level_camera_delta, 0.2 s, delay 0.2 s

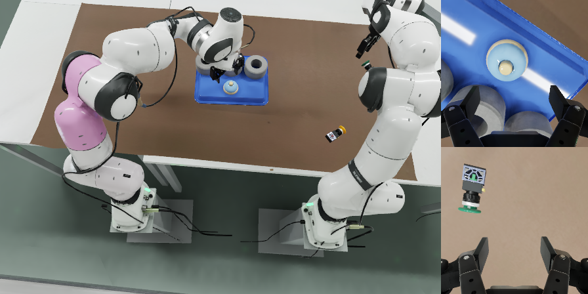R 619 996 809, -7 99 -15, -74 -16 -65, 64. L 33 1021 700, 0 100 1, -88 0 -48, 84. Camera 1117, 1 94 35, 100 -1 0

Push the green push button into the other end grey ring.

R565541523481521465499 L360431483499500500501
